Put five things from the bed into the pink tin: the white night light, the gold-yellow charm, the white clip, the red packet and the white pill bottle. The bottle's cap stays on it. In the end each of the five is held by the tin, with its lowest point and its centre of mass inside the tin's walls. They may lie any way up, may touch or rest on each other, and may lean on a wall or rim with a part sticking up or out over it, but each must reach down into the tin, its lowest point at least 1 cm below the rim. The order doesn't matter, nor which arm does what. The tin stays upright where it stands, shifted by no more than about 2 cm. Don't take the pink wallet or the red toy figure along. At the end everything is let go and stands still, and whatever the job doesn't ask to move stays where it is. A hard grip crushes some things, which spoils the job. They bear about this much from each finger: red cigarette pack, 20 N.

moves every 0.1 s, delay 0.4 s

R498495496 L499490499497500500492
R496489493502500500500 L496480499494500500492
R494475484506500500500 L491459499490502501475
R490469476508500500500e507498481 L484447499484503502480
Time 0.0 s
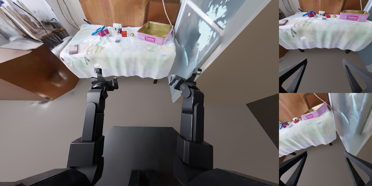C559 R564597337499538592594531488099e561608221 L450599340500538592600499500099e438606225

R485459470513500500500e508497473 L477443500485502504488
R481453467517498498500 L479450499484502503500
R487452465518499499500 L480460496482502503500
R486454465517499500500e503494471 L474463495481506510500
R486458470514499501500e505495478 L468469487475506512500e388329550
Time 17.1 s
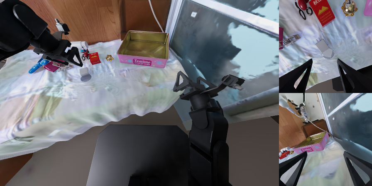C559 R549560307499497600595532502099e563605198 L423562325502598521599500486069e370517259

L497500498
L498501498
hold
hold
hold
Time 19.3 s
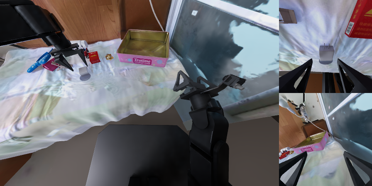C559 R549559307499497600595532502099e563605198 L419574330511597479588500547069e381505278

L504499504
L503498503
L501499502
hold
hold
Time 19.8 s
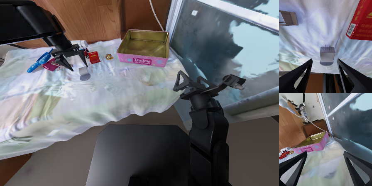C559 R549558307499497600595532502099e563605198 L420573331510598480589500546069e382504279

hold
L503509498
L506517496500501500500
L507519493
L507520491e502505503
L506513493e502501502
L501509495
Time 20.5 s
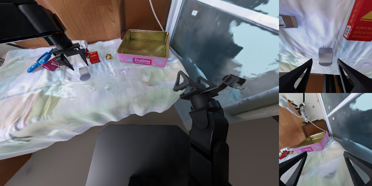C559 R549558307499497600595532502099e563605198 L420574333509598483589500545069e383504280

L502503497500501500481
L503502497500501500481
L503502497500501500491
L503502497
L503502497
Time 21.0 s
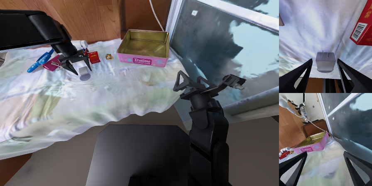C559 R549558307499497600595532502099e563605198 L421580331509598481589500546059e383505281

L502502497
L501502498499500499460
L500501499499500499460
L500500500500500500460
L500501500500500500460
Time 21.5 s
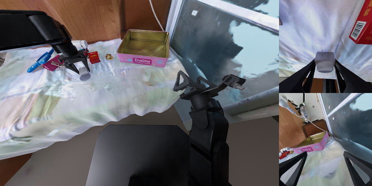C559 R549558307499497600595532502099e563605198 L422580330509598481589500545049e383505281

L500501499500500500460
hold
hold
hold
hold
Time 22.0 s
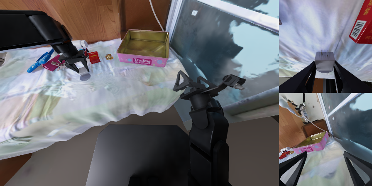C559 R549558307499497600595532502099e563605198 L422580330509598481590500544041e384504282

L503489504
L505478507
L518460522502502500490
L530448533503503501490
L543450543504504502490
L549457545505505502490
L553468546505506503490e559470535
L555472547505506503490e565473533
L557477548505506503490
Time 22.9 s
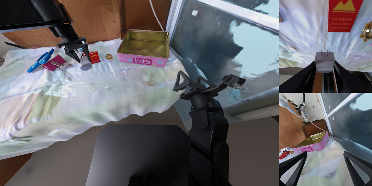C559 R549558307499497600595532502099e563605198 L435562339510597480592499540041e394496289

L559486548505506502490
L559497547505505502490
L560506546505504502490
L555527540503503502490
L548538537503502502490
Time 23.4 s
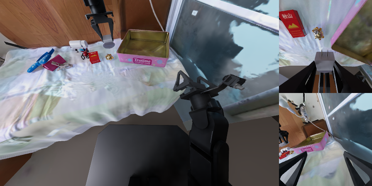C559 R549558307499497600595532502099e563605198 L466549359506599484597498526041e425487305

L528547526502500501490
L511550516502498501490
L495541508
L491532503
L493520501
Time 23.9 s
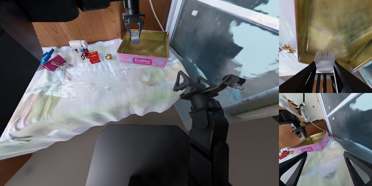C559 R549558307499497600595532502099e563605198 L496561376503599489599498514041e456496314

L494513500
L494508501500500501517
L493504501500500501517
L492503502501499501515
L492503502
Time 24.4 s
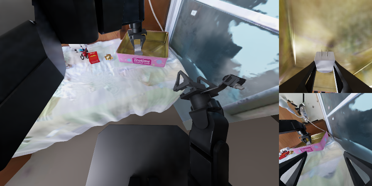C559 R549558307499497600595532502099e563605198 L495575377503599490599499515041e461506315

L493502502
L493502502
L494502502
L496502501
L498502501
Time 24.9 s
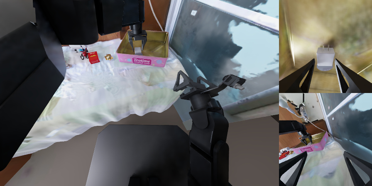C559 R549558307499497600595532502099e563605198 L495576377502600490599499515056e461507316

hold
hold
hold
hold
L502489501
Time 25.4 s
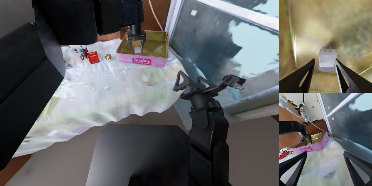C559 R549558307499497600595532502099e563605198 L494576377502600490599500515056e460506316

L504478501
L493457501500497500500
L481437501501495500500
L458437498501490499510
L439453492499486499510
L430477484496484498507
L430490481495484500500
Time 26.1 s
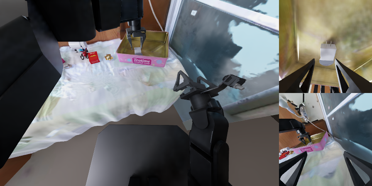C559 R549558307499497600595532502099e563605198 L491564376503599488598499519056e455501314

L440508478495487498500
L446518479497487499500
L468530480496491498500
L487538484497496498500
L504536488497500498500
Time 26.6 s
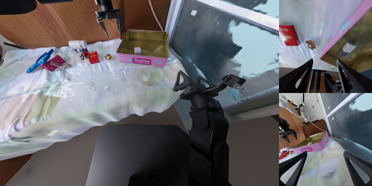C559 R549558307499497600595532502099e563605198 L457554370509598485588500548065e432491309

L509525491497501498500
L506510496
L506505497e496510501
L505504497e496509500
L503504497
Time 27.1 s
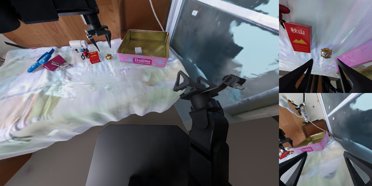C559 R549558307499497600595532502099e563605198 L447569365510598483583501556065e419497307

L501501498
hold
hold
L501499499
hold
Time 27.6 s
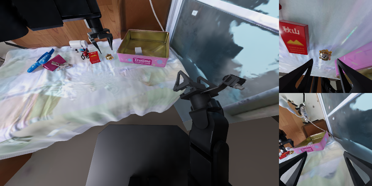C559 R549558307499497600595532502099e563605198 L448570364511598483583501556066e418501307

L503507497500501499500
L505514495500503499500
L506521492
L505524492
L504518495
L502512497
L501508498
L501507498
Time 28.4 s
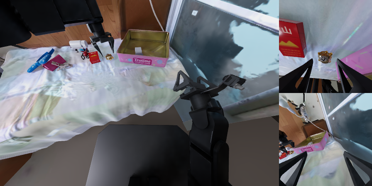C559 R549558307499497600595532502099e563605198 L450576362511598483584500554066e417504307

L501505498499500500495
L501503498499500500495
L500502499500500500490e499506500
L501502499500500500490e499506500
L500504499500500500490
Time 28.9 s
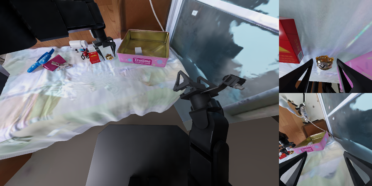C559 R549558307499497600595532502099e563605198 L450579362512598483584500554064e417507308

L499502500500500501490
L499501500500500501490
L500500500500500500490
L500501501500500500490
L499501501500500501495
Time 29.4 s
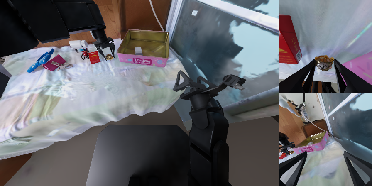C559 R549558307499497600595532502099e563605198 L451580361513598482584499554045e416508308

L500501500500500500495
L501501500500500500495
L500501500500500500505
L498490499
L496480497
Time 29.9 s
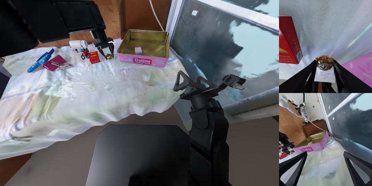C559 R549558307499497600595532502099e563605198 L451580361512598482584500554042e416507307

L497457496501502501500
L498435497503504501500
L514426500506508501500
L527431498505511501500
L547449497504514502500
L565459500505517503500
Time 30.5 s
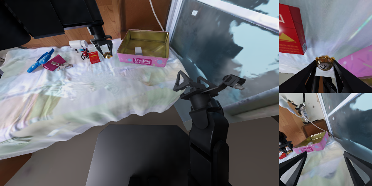C559 R549558307499497600595532502099e563605198 L451567358512597479585500552042e417500306

L576476500504520502500
L575485502504518502500
L572500504503517501500
L573508505504517500500
L570523505503515500500
